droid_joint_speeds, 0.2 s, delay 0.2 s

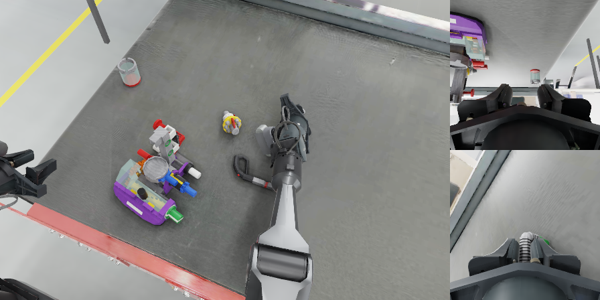R joints 10 142 -118 -30 13 -92, 676 -203 59, 87 2 -50, -40 -58 -71, 14. L joints 4 51 -34 -6 23 6, 285 273 173, 81 -4 -58, 4 100 -1, 35. Camera 131 -195 760, 46 17 -87, 35 -94 0

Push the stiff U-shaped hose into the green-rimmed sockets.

[0.06, -0.28, 0.11, 0.41, 0.23, -0.10, 1.00, 0.00, 0.00, 0.00, 0.00, 0.00, 0.00, 0.58]
